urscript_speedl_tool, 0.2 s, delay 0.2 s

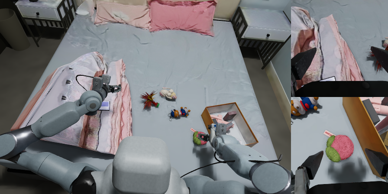R 386 1003 409, 6 87 50, 99 -1 -12, 86. L -179 829 664, 15 57 81, 98 1 -19, 101. Camera 1115, 2 83 56, 100 -2 0

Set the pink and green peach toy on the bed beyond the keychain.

speedl(in_tool([-0.016, -0.002, 0.060, 0.00, 0.00, 0.00]), a=5) # right
rq_move(38) # right
speedl(in_tool([0.000, 0.000, 0.000, 0.00, 0.00, 0.00]), a=5) # left
rq_move(0) # left
